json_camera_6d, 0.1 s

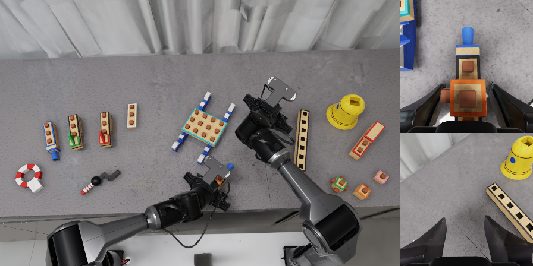R 220 -70 839, 46 -25 85, 74 64 -21, 51. L 45 170 878, 33 0 94, 78 57 -27, 60. Camera 888, -2 -42 -91
{"right": {"position": [0.220, -0.070, 0.839], "rotation": [0.497, -0.726, -0.476, 0.738, 0.642, -0.208], "gripper": 0.051}, "left": {"position": [0.045, 0.170, 0.878], "rotation": [0.539, -0.822, -0.186, 0.775, 0.570, -0.272], "gripper": 0.060}}

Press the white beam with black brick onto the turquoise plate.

{"right": {"position": [0.220, -0.070, 0.839], "rotation": [0.496, -0.727, -0.475, 0.738, 0.641, -0.210], "gripper": 0.052}, "left": {"position": [0.040, 0.170, 0.880], "rotation": [0.531, -0.829, -0.177, 0.782, 0.560, -0.274], "gripper": 0.020}}
